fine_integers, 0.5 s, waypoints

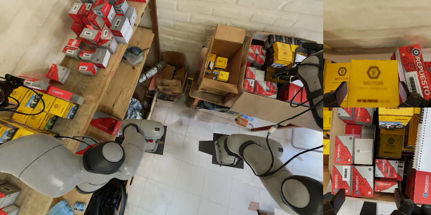R 370 -414 409, 17 -2 -99, -8 -100 0, 86. L 51 859 556, 9 41 -91, 98 -21 0, 89. Camera -48 129 1054, 25 11 -96, 15 -99 -7
37012,-41439,40917,31184,-1301,2665,8559,5147,85852,55572,-22023,-17796,-4790,8880

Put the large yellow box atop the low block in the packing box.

37018,-41429,40918,31181,-1295,2665,8644,5198,85852,55129,-21970,-17725,-4846,8127
